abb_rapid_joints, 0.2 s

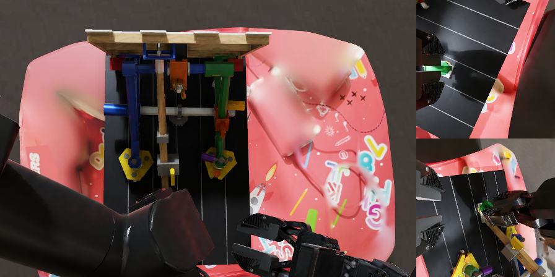R joints -1 -68 53 -118 -22 8 17, 236 -113 74, 20 72 -67, 97 -26 0, 22. L joints -95 4 -140 -114 18 38 -31, 272 16 58, 2 0 -100, -41 91 -1, 7. Camera 301 7 858, 14 -8 -99, -1 -100 8
T_ROB_R: MoveAbsJ [-0.9,-67.6,53.3,-117.7,-21.7,8.2,16.8], vmax, fine, tool0;
T_ROB_R: g_MoveTo 22.0;
T_ROB_L: MoveAbsJ [-94.7,4.0,-140.1,-113.7,18.3,37.5,-31.5], vmax, fine, tool0;
T_ROB_L: g_MoveTo 6.7;

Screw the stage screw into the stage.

T_ROB_R: g_MoveTo 22.2;
T_ROB_L: MoveAbsJ [-97.6,2.2,-145.2,-112.1,2.4,22.9,-35.0], vmax, fine, tool0;
T_ROB_L: g_MoveTo 0.0;
